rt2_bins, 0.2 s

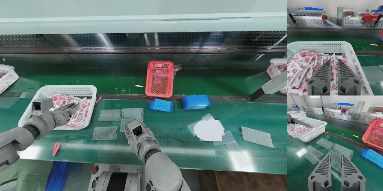R 506 -71 52, 62 43 -66, 57 -82 0, 44. L 595 244 73, 75 0 -66, 1 -100 1, 27. Camera 332 -165 611, 53 6 -85, 5 -100 -4

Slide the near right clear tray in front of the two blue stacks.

0 130 130 125 127 130 129 159 131 130 124 129 128 128 199
